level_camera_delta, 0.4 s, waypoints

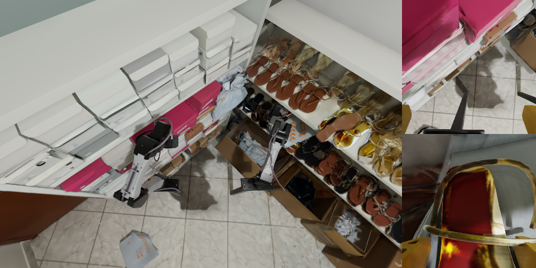R 683 1146 689, 78 49 39, 46 -1 -89, 70. L -193 795 319, -2 88 48, 100 2 1, 94. Camera 1276, 0 91 41, 100 0 0

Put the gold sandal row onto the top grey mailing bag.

R500499500500500500522 L500500500
